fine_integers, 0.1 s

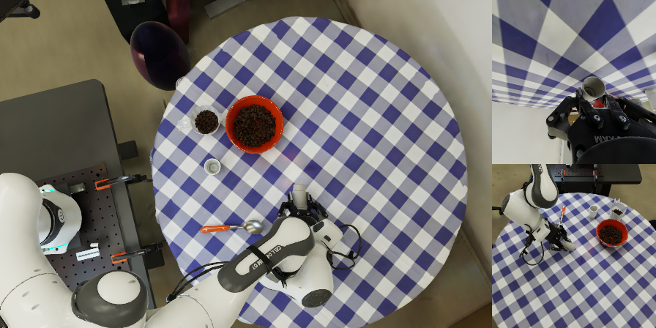R 652 -101 43, 15 62 -77, -96 27 3, 41. Camera 512 -52 1332, 1 6 -100, 97 -25 0
65220,-10086,4306,-15262,20333,5911,4070

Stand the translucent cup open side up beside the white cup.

62397,-9975,5018,-14810,22783,5293,4034
